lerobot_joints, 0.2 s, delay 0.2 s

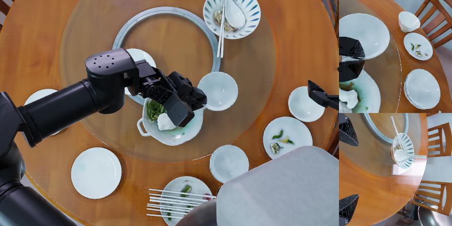R joints 18 -7 -29 -152 18 70 61, 377 -343 215, 79 21 -58, 26 -97 0, 92. L joints 93 132 71 -106 9 -13 -41, 351 -3 157, -16 -61 -77, -52 72 -46, 4. Camera 169 123 1002, 19 -3 -98, -14 -99 0
{"right_j1.pos": 18.4, "right_j2.pos": -6.5, "right_j3.pos": -28.5, "right_j4.pos": -152.3, "right_j5.pos": 18.1, "right_j6.pos": 69.5, "right_j7.pos": 60.5, "right_grip.pos": 100, "left_j1.pos": 93.2, "left_j2.pos": 132.1, "left_j3.pos": 70.7, "left_j4.pos": -106.3, "left_j5.pos": 9.1, "left_j6.pos": -13.4, "left_j7.pos": -41.2, "left_grip.pos": 5}

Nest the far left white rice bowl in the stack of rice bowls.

{"right_j1.pos": 18.4, "right_j2.pos": -6.5, "right_j3.pos": -28.5, "right_j4.pos": -152.3, "right_j5.pos": 18.1, "right_j6.pos": 69.5, "right_j7.pos": 60.5, "right_grip.pos": 100, "left_j1.pos": 91.2, "left_j2.pos": 140.5, "left_j3.pos": 68.5, "left_j4.pos": -115.6, "left_j5.pos": -3.6, "left_j6.pos": -29.0, "left_j7.pos": -48.6, "left_grip.pos": 0}
